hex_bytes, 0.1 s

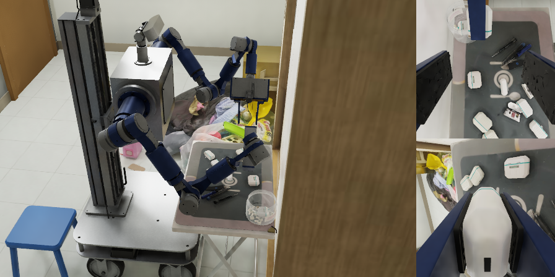R 163 1078 1456, 8 73 68, -8 68 -73, 20. L 159 979 1553, -6 82 -57, -99 0 11, 62. Camera 1279, 0 56 83, 100 0 0

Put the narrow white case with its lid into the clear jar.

800800800800800800FFF7CD818747800800800439
